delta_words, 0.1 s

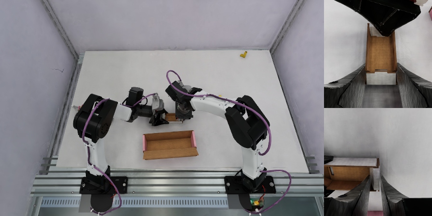R 60 925 475, -5 94 35, 100 5 -1, 15. L -11 928 479, 95 31 -1, -1 0 -100, 45. Camera 946, -3 87 50, 100 4 0

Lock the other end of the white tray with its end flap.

R right 4 up 2 away 5 tipaway 1 cw 1 tipright 1 close 1 L right 0 close 10
